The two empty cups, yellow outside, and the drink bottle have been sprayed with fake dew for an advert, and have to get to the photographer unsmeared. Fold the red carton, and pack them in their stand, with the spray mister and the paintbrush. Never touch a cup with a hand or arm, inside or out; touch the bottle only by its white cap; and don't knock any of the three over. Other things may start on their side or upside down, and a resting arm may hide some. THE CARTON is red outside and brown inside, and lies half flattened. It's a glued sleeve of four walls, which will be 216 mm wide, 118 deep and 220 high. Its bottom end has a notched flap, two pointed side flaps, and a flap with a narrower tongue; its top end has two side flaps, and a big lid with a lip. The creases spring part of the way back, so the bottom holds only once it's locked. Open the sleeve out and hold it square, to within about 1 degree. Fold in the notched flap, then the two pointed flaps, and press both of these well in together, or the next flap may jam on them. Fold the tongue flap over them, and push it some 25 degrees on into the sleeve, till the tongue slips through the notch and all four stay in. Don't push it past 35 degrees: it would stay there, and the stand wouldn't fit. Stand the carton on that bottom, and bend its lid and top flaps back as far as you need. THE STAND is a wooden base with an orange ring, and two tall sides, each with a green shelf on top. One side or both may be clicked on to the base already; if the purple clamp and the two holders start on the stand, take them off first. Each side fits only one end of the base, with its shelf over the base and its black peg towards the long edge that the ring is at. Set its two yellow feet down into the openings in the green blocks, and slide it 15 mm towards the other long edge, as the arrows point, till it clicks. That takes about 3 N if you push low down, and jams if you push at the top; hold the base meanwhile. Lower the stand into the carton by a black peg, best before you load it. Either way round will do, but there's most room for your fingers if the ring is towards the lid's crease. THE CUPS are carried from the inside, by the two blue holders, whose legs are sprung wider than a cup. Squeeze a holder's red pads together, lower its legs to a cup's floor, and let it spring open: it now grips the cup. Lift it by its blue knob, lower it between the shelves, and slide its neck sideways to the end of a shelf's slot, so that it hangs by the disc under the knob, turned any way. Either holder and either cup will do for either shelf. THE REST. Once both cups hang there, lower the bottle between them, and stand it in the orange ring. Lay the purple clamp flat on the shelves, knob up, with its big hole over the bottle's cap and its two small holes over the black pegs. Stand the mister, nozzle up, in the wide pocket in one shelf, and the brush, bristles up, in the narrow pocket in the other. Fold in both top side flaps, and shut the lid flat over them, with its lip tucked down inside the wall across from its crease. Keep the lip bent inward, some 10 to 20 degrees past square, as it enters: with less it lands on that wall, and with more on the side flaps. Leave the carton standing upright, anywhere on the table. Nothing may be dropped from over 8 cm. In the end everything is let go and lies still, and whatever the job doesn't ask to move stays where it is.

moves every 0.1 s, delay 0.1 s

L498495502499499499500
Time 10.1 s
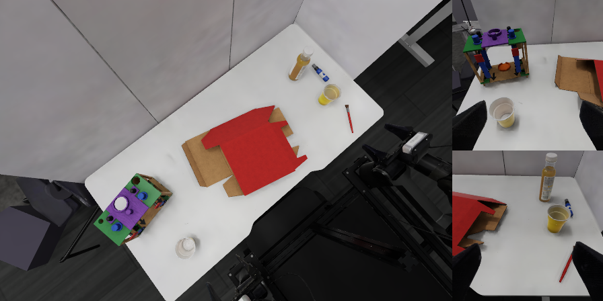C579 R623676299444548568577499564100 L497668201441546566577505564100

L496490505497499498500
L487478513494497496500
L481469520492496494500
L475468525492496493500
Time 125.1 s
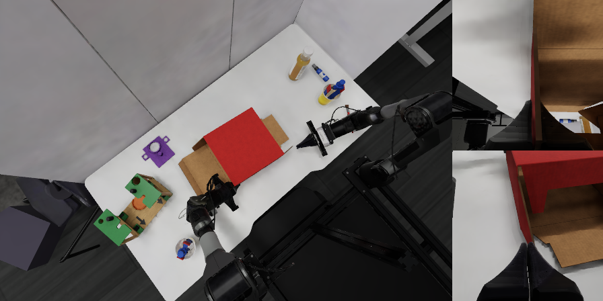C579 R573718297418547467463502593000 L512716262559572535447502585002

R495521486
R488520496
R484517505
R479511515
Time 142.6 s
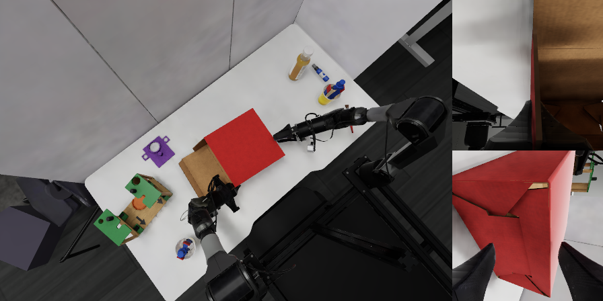C579 R549709304412541477460409491068 L513717261558573537447499585002

R505496502 L498496501501502502498
R511493504 L497492501501503504499
R518487507499500501500 L493482502502506510498
R523484507498500501500 L489472502503509515499
R521478507496501502500 L485463504504511520498
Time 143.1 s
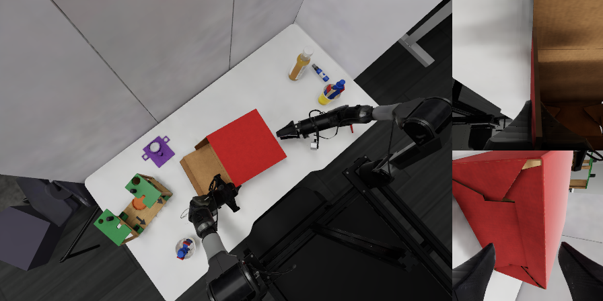C579 R552707307411541479460409490068 L513716261557575534450499587002

R517475506494502502500 L483457505505512521498
R516470507491504502500 L483455506506511521498
R517465508489505502500 L483455507506511521498
R517463508486509501500 L484455508507510520498
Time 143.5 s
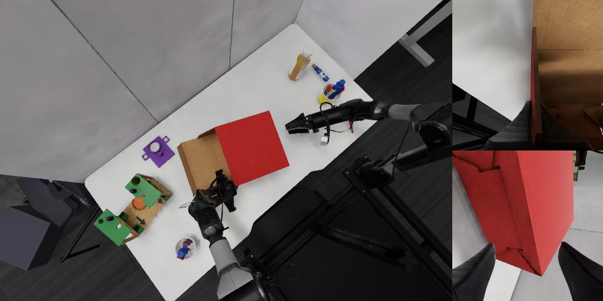C579 R558699311410539480461408495068 L510708261544585527468487594002

R516462507484512500500 L485456509507510520498
R510468503483514501460 L487457509507510520498
R505474500483516501460 L488458510508509520498
R500484498483518501460 L489459509508509519498
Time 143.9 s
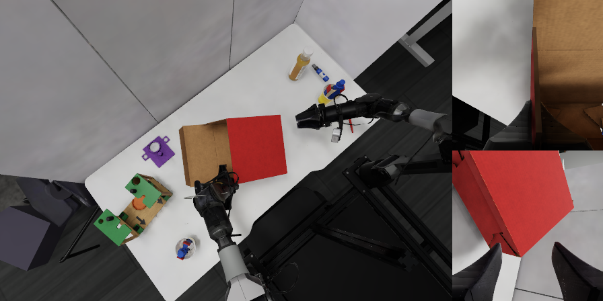C579 R564685314407535488464408517044 L506698263526593525491477597002

R496489499482520501466 L488460509508509519498
R493493498483520502479 L489461510508509520498
R492494499483520503500 L490462510508509520498
R494494500484520503500 L491464510509509520498
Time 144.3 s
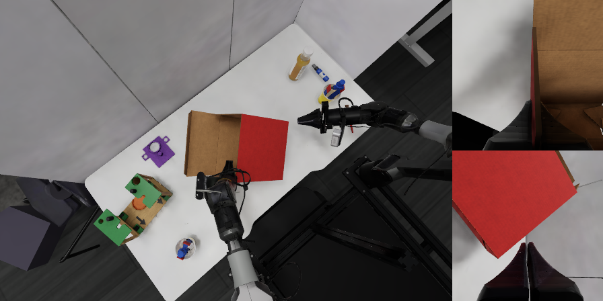C579 R562680313405532502471413539000 L504691266510596525512474596002

R496493501484520503500 L490465510509509520498
R498492501484520503500 L490466510509509520498
R500491501484519503500 L490468511510509520498
R502491500483517503500 L491470512510509520499
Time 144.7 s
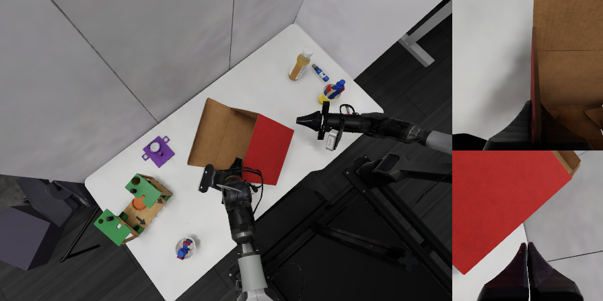C579 R561677313406530517485420558000 L504685268494596528534475591002

R503491500483516503500 L491471512510509521498
R504491498483515503500 L493474512510510520498
R504491498483514503500 L494476511510509520498
R504490498483512503500 L496480510510509519498
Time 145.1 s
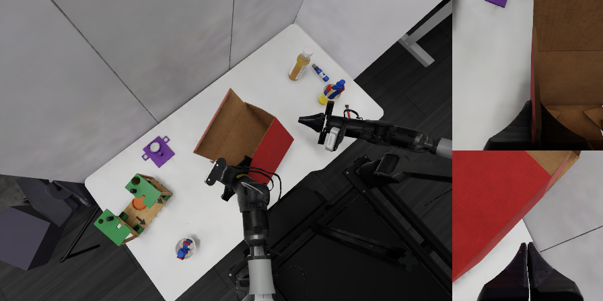C579 R561674312409531527497429571000 L504681271479592534551480584002

R504489497484511504500 L497482510510509519498
R504488496484510504500 L498485510510510519499
R504489496483510503500 L499487509510510519498
R504489496483509502500 L500489508509509518498
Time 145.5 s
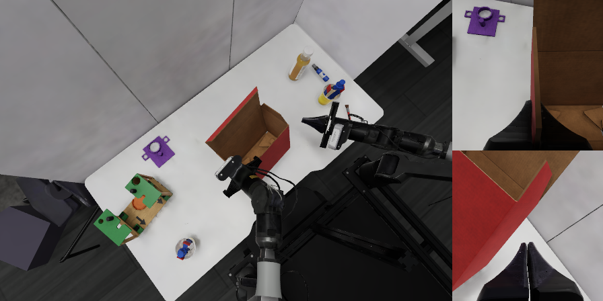C579 R563670311412534534511445583000 L506680275465582546570491571002

R504490495482509502500 L501490508509508516498
R505490495481509503500 L500490506508505511498
R505490494481509503500 L499491505508503507498
R506489494480509503500 L497491502506500503498
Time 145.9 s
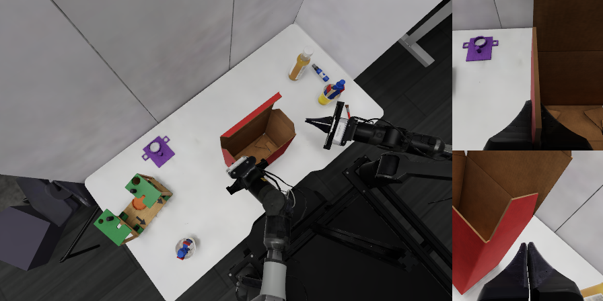C579 R565668310415539536522463590000 L508680277457572555579501561002

R507488494480509503500 L495491500504498501499
R505491495485506502500 L494491499503497500498
R504492495488504502500 L494492499503497499498
R503493495489503502500 L493492498503497498498
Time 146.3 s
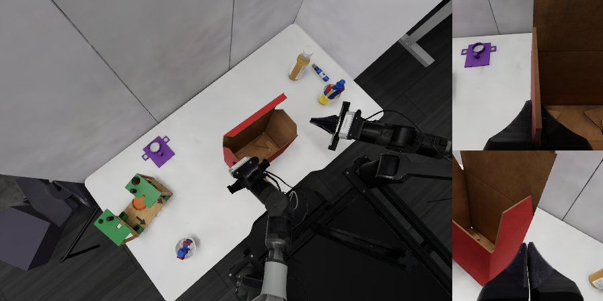C579 R568665308418544536532483593000 L509679278456569557581503559002

R503492495490503502500 L493492498503496498498
R503492495491502501500 L494492498503497499498
R503492496492502501500 L495493499503497499498
R503493496492502501500 L496493499503498499498
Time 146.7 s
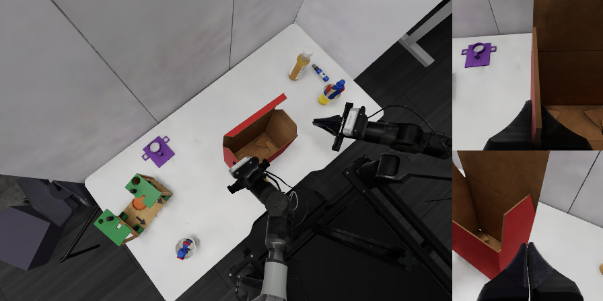C579 R569663307418547534536495593000 L509679277456569557581503559002

R502494497496501501500 L497493500502498499498
R500496499 L499494501
R499497500 L500496501
R498497500 L500497501
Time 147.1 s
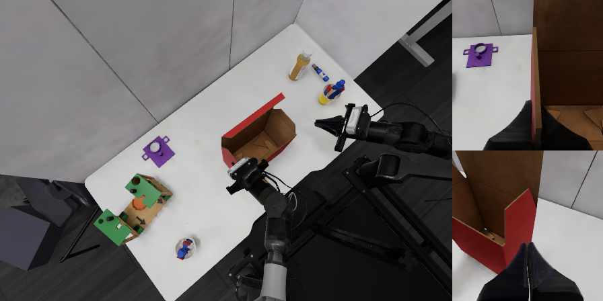C579 R570662306419548533537500593000 L508679277455569558580502560002

R498497500 L501498501
R499497500 L501498501
R499497500
R499498500
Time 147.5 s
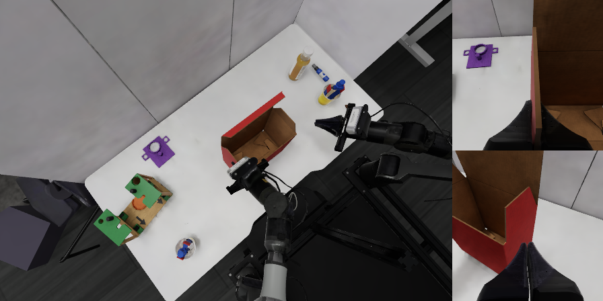C579 R570662306419548533537500593000 L508678277455568558580501560002

hold
hold
hold
R493496501 L500503500502500500498
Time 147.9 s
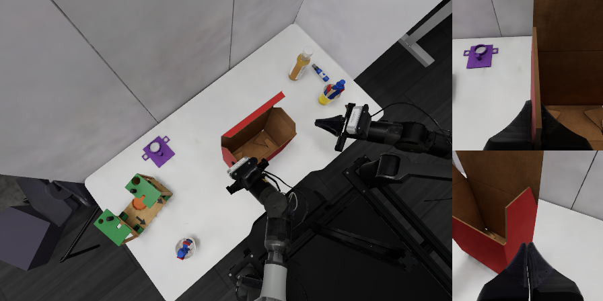C579 R570661306419548533537500593000 L508678278455568558580501560002

R486494502 L500506499503500501498
R474490505 L501510498504500502498
R465490506 L502512499504501503498
R470492505 L504510501504502502498
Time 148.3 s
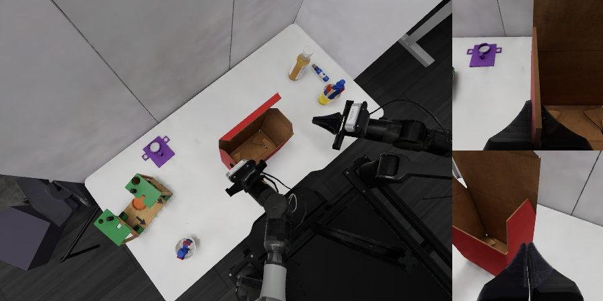C579 R565657307418546533537500593000 L506680276453566558578500563002

R468494504 L505508502503502502498
R465494504 L505507501502502501498
R473497503 L504506501
R474502503 L504505501
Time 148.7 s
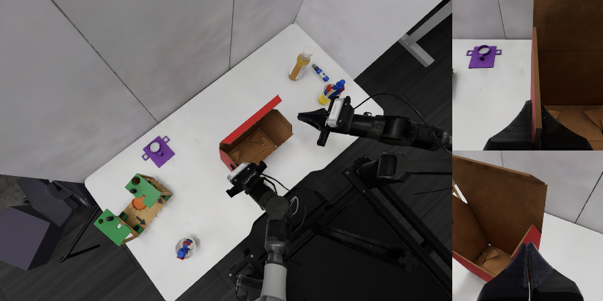C579 R553654309418546533537500593000 L506681276452564560577499564002

R471505502 L504504502499503501498
R465509502499500498500 L504504502499503501498
R463512501 L504504502499503501498
R467514501499499498500 L503504501
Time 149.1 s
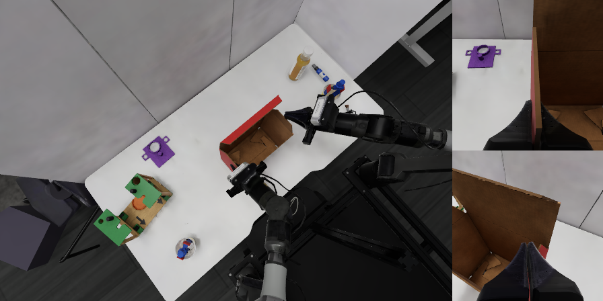C579 R543655310419548533538500593000 L507681276452563561578498563002

R470514501 L502503500
R474511505 L501503500
R476508508
R476504517
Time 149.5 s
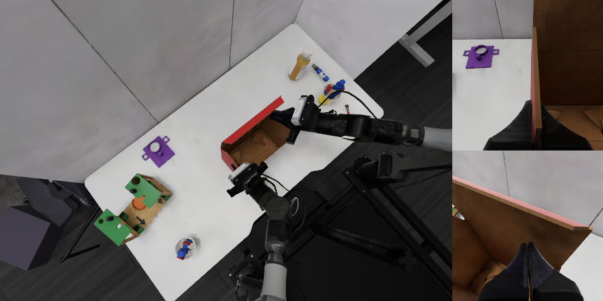C579 R534659311419550532537500593000 L507682276453563561579499562002

R475502524
R474504529
R476507528
R482507521
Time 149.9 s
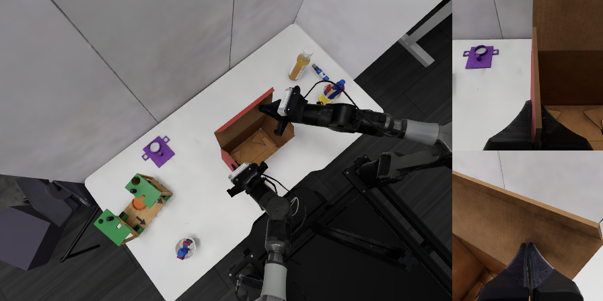C579 R526660318419550531537501593000 L507682276453563561579499562002

R485509517 L500500500
R487510515 L500499500
R488510514 L500498500
R490510513 L500498500
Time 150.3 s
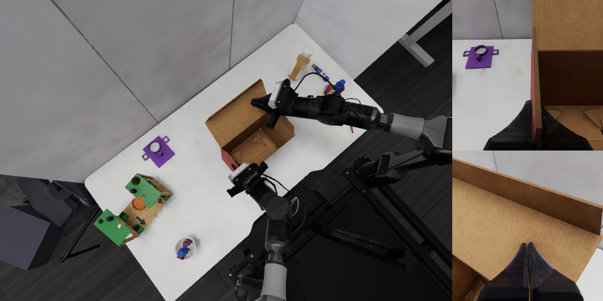C579 R522662323419550531536501593000 L507682276453563561579499562002

R493508510 L500498500
R495508509 L500498500
R495509508 L500498500
R495510509 L500498500
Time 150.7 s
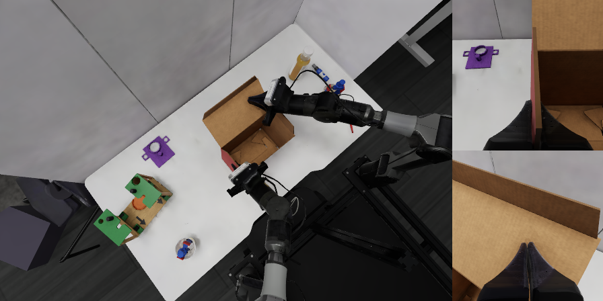C579 R520664326419549531536501593000 L508682276453563561579499561002

R496508507 L500498500
R499505504500501499500 L500498500
R502501502499501498500 L500498500
R502502502
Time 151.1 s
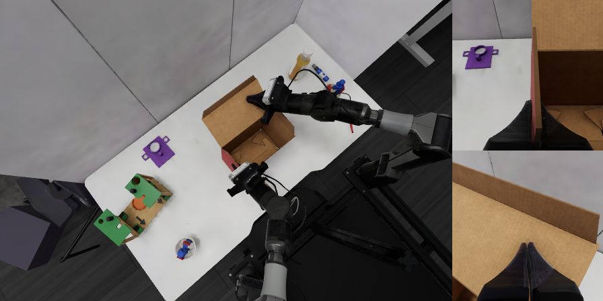C579 R519665327419549531536501593000 L508682276453564561579500561002

R502503502
R502503502
R501503502
R501503501
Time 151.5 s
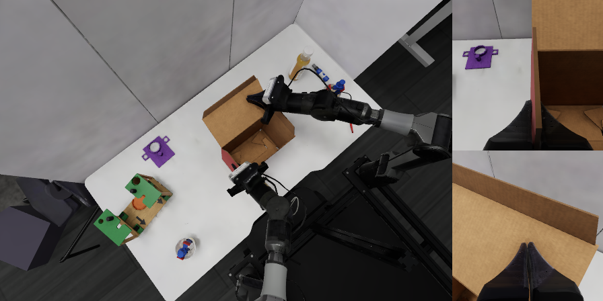C579 R519665327419550531536501593000 L508682277453564561579500561002

R501504501
R501504501
R501503501
R501503501
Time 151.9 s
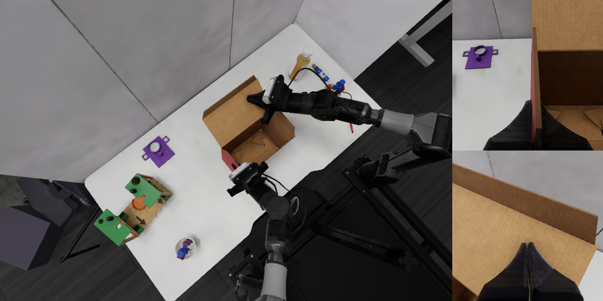C579 R519665327419550531536501593000 L508682277453564561579500561002

R501503501
R501503501
R501502501
R501502501
R500502500
hold
